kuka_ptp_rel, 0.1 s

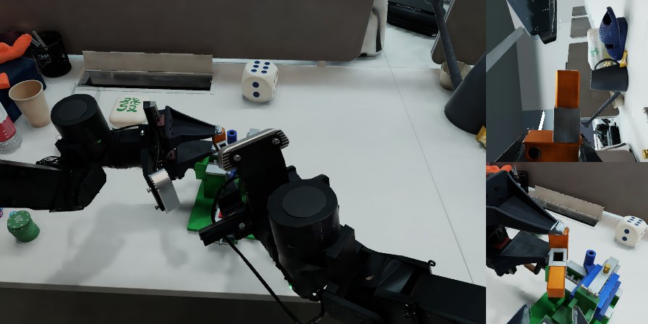R joints 57 74 44 16 28 0, 296 -11 232, 85 46 -25, 49 -86 10, 32. L joints -17 101 52 58 64 93, 366 34 232, 16 -99 6, 14 -4 -99, 36. Camera -32 -36 616, 68 5 -73, 7 -100 0

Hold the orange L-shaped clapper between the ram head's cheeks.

R: PTP_REL {A1 -0.71, A2 1.75, A3 0.62, A4 1.17, A5 -0.62, A6 -0.17}
R: GRIP(31.3)
L: PTP_REL {A1 0.01, A2 0.01, A3 0.16, A4 -0.13, A5 0.01, A6 -0.02}
L: GRIP(0.0)
